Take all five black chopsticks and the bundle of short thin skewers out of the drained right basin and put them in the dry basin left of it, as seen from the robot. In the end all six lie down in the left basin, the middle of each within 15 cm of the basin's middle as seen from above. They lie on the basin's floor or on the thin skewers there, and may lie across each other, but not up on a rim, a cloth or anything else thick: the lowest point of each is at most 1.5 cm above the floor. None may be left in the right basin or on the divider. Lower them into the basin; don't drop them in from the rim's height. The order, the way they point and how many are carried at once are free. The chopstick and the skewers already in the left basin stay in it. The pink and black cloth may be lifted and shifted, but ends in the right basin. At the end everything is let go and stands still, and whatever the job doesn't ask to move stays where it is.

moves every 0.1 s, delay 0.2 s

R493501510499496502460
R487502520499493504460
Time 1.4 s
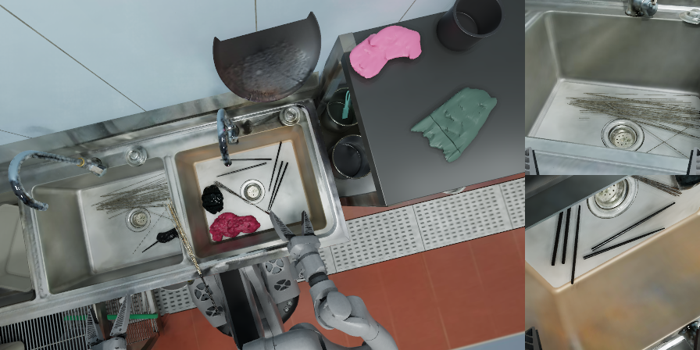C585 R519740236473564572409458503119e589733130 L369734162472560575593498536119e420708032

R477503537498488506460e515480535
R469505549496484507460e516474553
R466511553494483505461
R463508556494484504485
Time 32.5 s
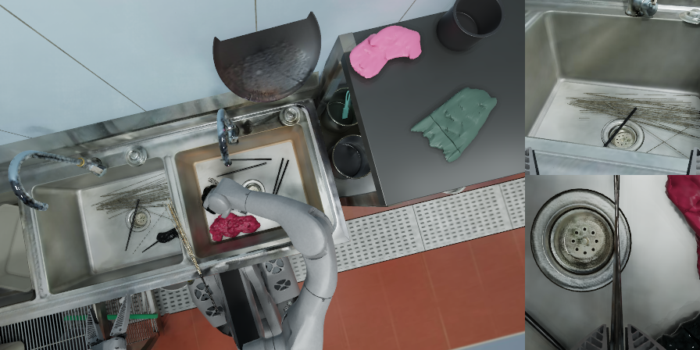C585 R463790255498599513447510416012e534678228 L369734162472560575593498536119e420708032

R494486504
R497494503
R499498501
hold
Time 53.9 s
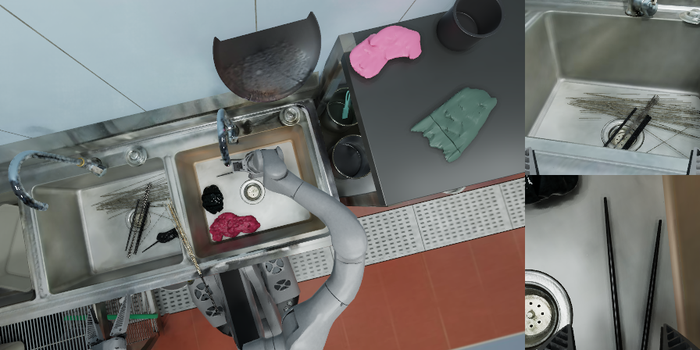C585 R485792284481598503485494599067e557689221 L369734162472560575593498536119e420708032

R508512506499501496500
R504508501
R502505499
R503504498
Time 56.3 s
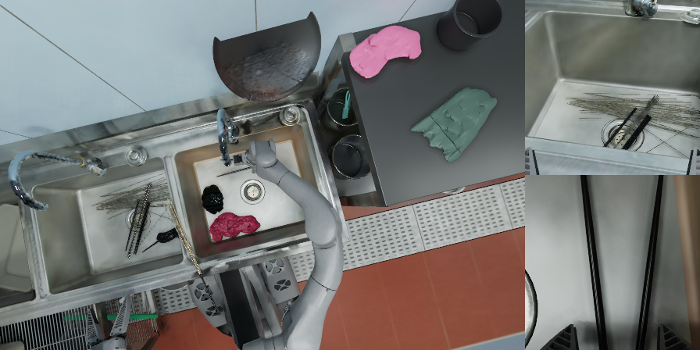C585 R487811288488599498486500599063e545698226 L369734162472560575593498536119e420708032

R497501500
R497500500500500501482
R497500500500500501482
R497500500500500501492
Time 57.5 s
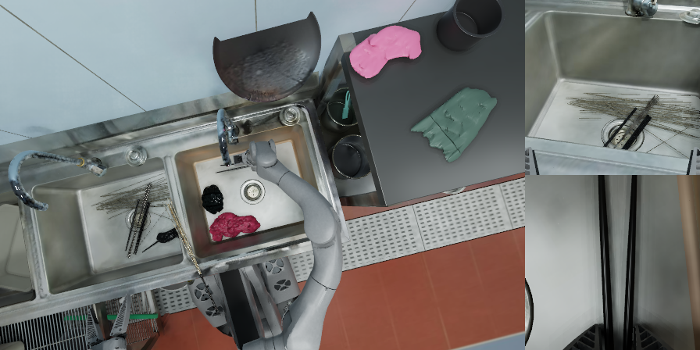C585 R486813288487599498486500599017e545700226 L369734162472560575593498536119e420708032

R498500499
R499497499
R500495500
R500484498500499502487
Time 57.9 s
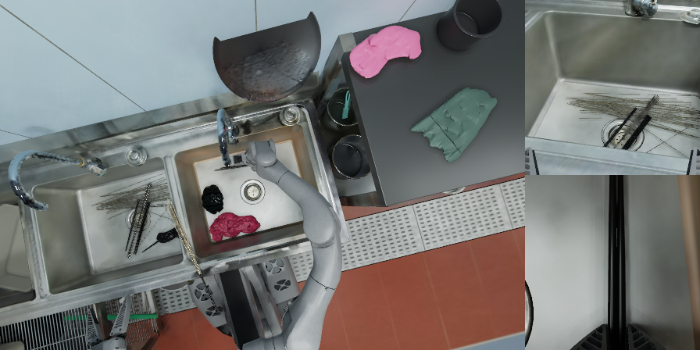C585 R486813288487599498486500599013e545699226 L369734162472560575593498536119e420708032

R500475498501499503490
R499458494503496505490
R499445489503493507490
R498444488503493508490
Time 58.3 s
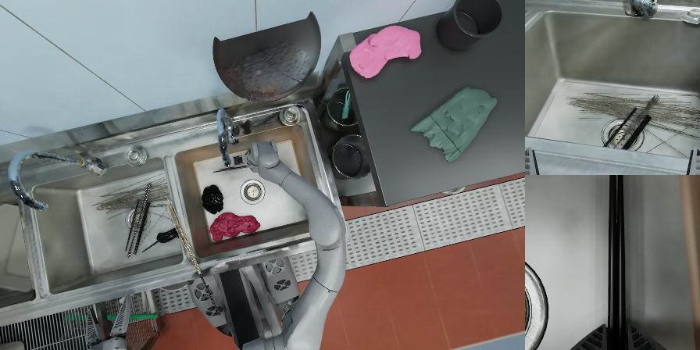C585 R485805285483599498482499598013e551695224 L369734162472560575593498536119e420708032

R496451489504494508490
R496464490503495506490
R496473492502496505490
R497485497501498503490
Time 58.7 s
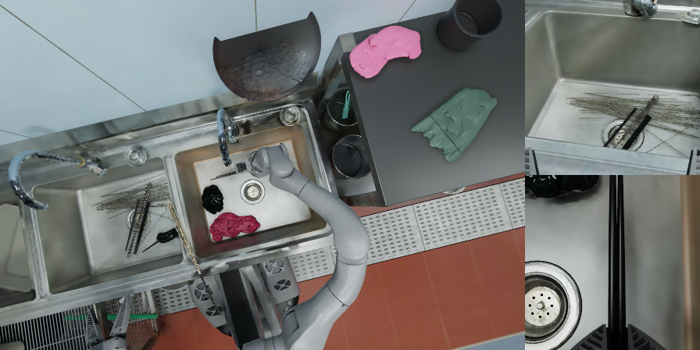C585 R484787279474597499474494596013e561689219 L369734162472560575593498536119e420708032

R499493501
R500497501
R499497501
R499497501
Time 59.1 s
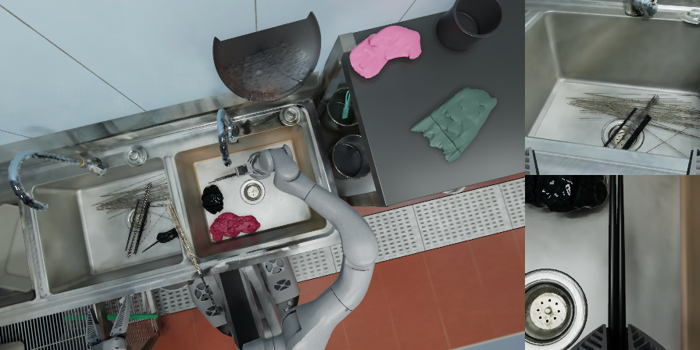C585 R484783278472596499472492596013e565687216 L369734162472560575593498536119e420708032

R499498501
R500498501
R500498501
R499498501
R499498501
R499498502
R500498502
R499498501
R496488494501498502490
R494478487502497504490
R489461477503494507490
R486449468503492510490
R478441464505490511490
R472439464507489511490
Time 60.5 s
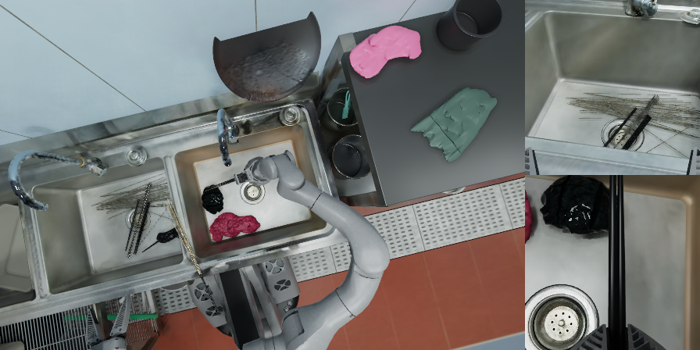C585 R480771268464593498465488593013e570686211 L369734162472560575593498536119e420708032

R463442466509487509490
R456446467509486508490e501479496
R447453470511484506490e489468507
R440453476514483504490
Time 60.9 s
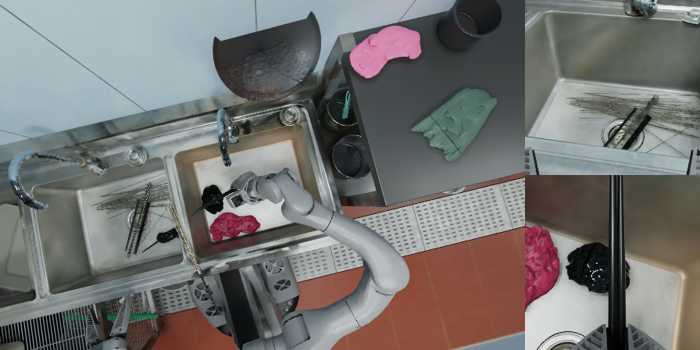C585 R466751253453588499452475584013e574682207 L369734162472560575593498536119e420708032

R435462481514482501490
R432469486514483500490
R429479489512484499490
R428486490511484499490
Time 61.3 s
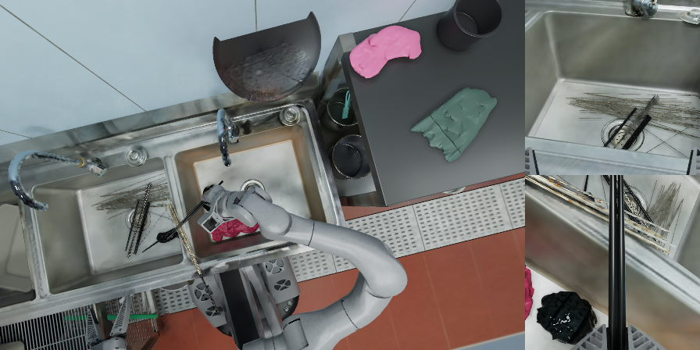C585 R440734246449586506435457563013e562669213 L369734162472560575593498536119e420708032

R426497489509485498490
R425504489509486497490
R428518488508487496490
R430529485506488496490
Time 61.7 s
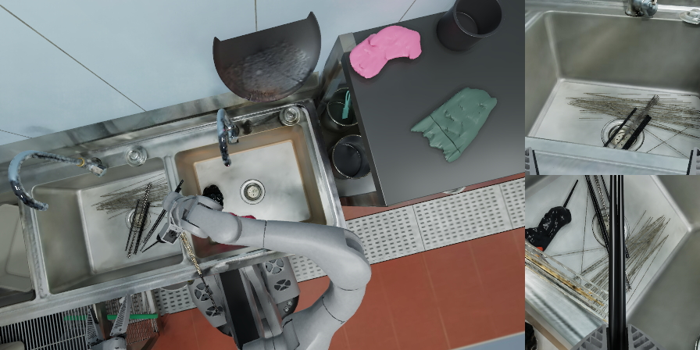C585 R411730244450586508424451543013e538660221 L369734162472560575593498536119e420708032

R439544481503490495490
R447553478502492495490
R456561476500494495490
R463566476499495495490
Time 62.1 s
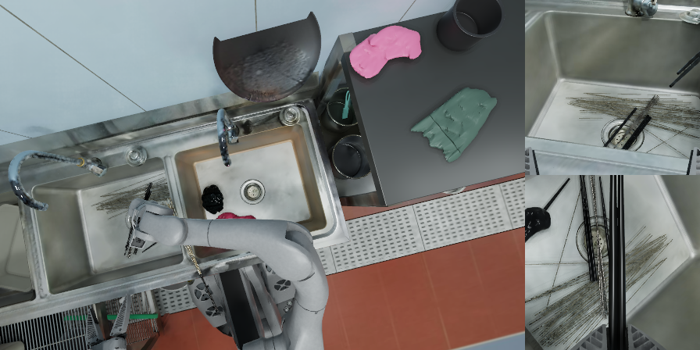C585 R386744239454588507416454529013e512664224 L369734162472560575593498536119e420708032

R470570477498495496490
R473571476498496496490
R477572477498497496490
R479573478498498497490
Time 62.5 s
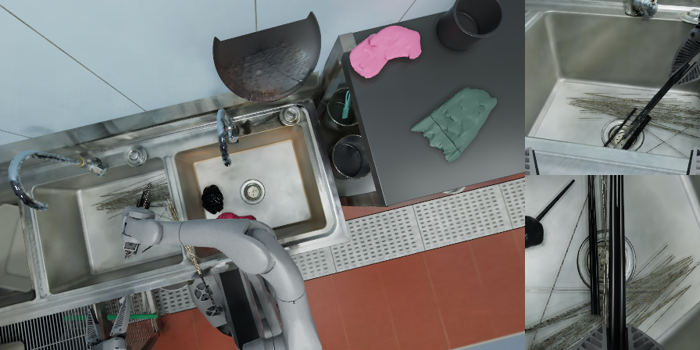C585 R374771232459591504412460524013e493679223 L369734162472560575593498536119e420708032

R484571481499499498490
R488569483499499498490
R492552487
R495537489
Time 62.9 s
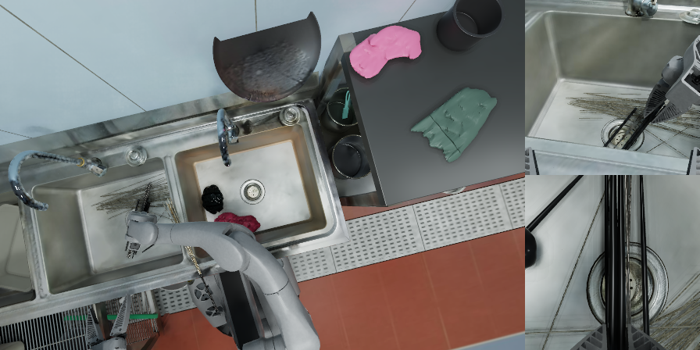C585 R367799226463593503410463523013e483695218 L369734162472560575593498536119e420708032

R497518494e497520494
R499506497e499512497
hold
hold
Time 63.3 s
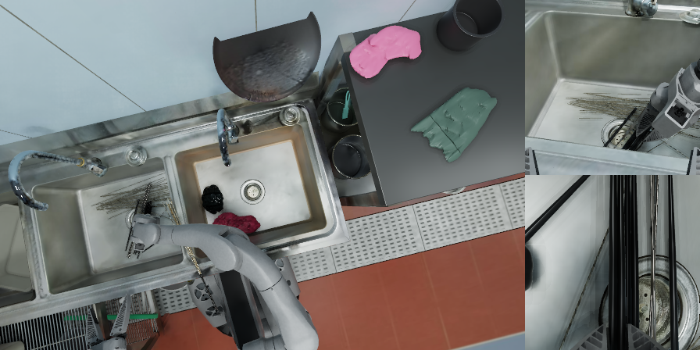C585 R366808223463593501410464522013e480704215 L369734162472560575593498536119e420708032

hold
hold
hold
hold
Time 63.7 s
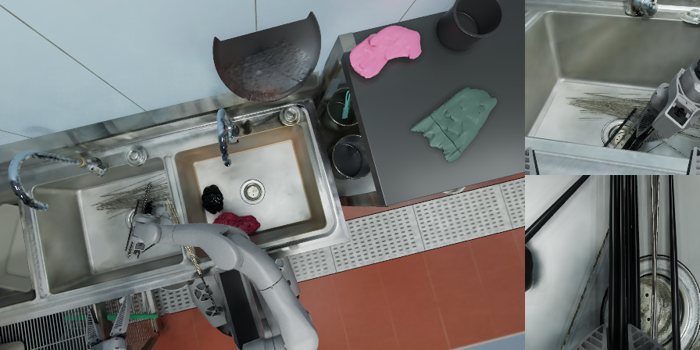C585 R366808224463593501410464523013e480705215 L369734162472560575593498536119e420708032

hold
R500500500500500499518
R500500500500500499518
R499490499500499500516
R499480498
